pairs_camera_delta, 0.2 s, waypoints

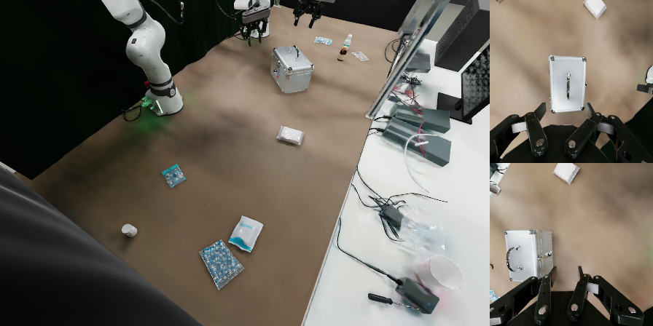R 50 -609 1025, 15 52 84, -95 32 -3, 50. L 298 -706 1057, -21 60 77, -93 11 -34, 88. Camera 768, 1 -57 -82

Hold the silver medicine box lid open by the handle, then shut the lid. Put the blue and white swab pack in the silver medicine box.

done
